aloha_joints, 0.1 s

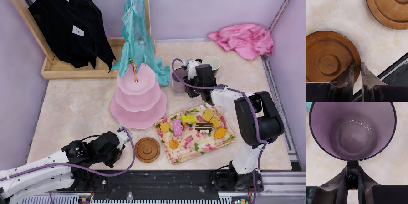R joints 19 100 54 6 -8 -6, 408 -142 52, 65 38 -65, 49 -87 -2, 13. L joints -59 39 19 -37 -8 -13, 100 169 31, 40 -38 -83, -69 -72 0, 11. Camera -180 -23 954, 50 4 -86, 1 -100 -5
[-1.031, 0.689, 0.330, -0.647, -0.144, -0.231, 0.12, 0.334, 1.749, 0.935, 0.098, -0.144, -0.112, 0.15]

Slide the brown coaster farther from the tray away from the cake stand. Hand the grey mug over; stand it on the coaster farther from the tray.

[-0.577, 0.556, 0.381, -0.763, 0.267, 0.302, 0.00, 0.369, 1.432, 0.838, -0.060, -0.186, -0.138, 0.00]
